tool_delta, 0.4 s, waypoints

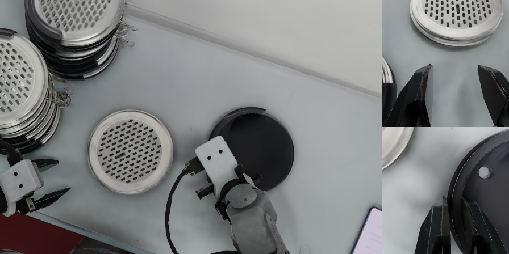R 43 964 95, -25 87 43, 86 0 51, 13. L -220 948 82, 72 59 35, 45 -1 -89, 44. Camera 991, 0 98 17, 100 0 0

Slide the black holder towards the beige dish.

R497496497502497500515 L500500499500500500501
